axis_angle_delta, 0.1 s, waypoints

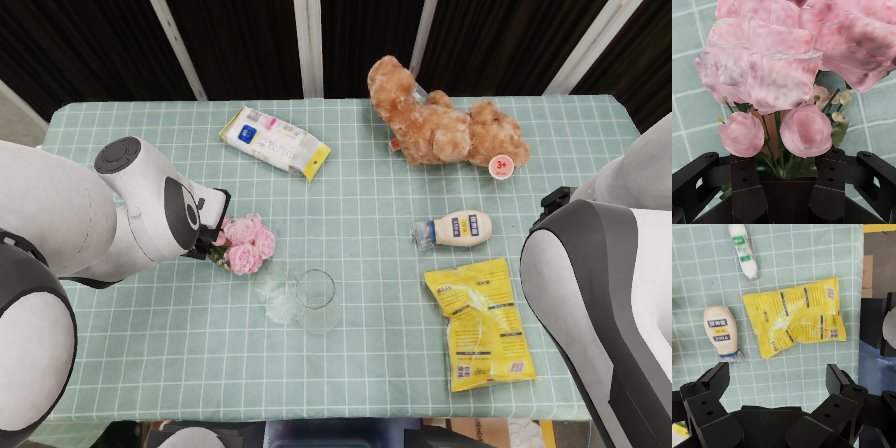R 332 -259 318, 0 0 -100, -100 2 0, 85. L 427 280 39, -1 -14 -99, -99 14 -1, 44. Camera 157 4 858, 36 3 -93, 7 -100 0

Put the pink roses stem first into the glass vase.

left position: 0.0 0.0 2.0; rotation: 0.23 0.96 0.17 0.4; gripper: 0.4
